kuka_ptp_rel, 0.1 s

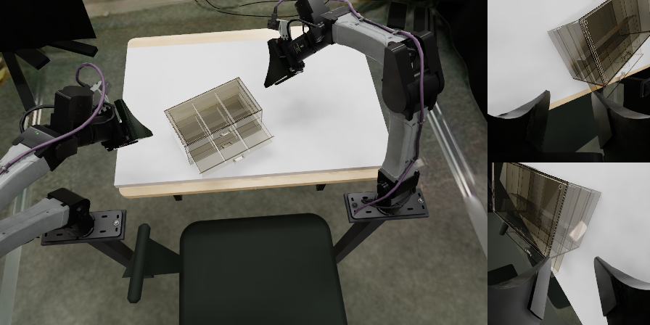R joints 24 111 88 -40 -44 -1, 338 -124 133, 1 77 -64, 58 -53 -62, 56. L joints -30 44 32 -28 11 -41, 187 230 139, 56 -53 -64, -10 -80 59, 55. Camera -303 -6 921, 45 -2 -89, -7 -100 -1

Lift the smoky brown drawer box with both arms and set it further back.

R: PTP_REL {A1 0.18, A2 0.65, A3 0.47, A4 0.46, A5 -0.41, A6 0.15}
R: GRIP(54.8)
L: PTP_REL {A1 -0.18, A2 0.12, A3 -0.38, A4 0.64, A5 0.20, A6 -0.26}
L: GRIP(54.3)
